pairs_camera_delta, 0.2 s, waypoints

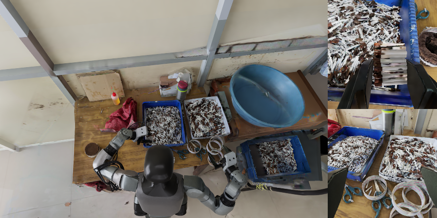R 265 208 962, -39 -64 66, 92 -31 25, 82. L -81 170 1123, 79 22 58, 13 86 -50, 35. Camera 1166, 2 -48 -88

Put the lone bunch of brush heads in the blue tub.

R: position x=+0 y=+0 z=+0 | L: position x=+14 y=-4 z=+21 rotation rx=+0.1 ry=-4.3 rz=+2.5 grip=-15
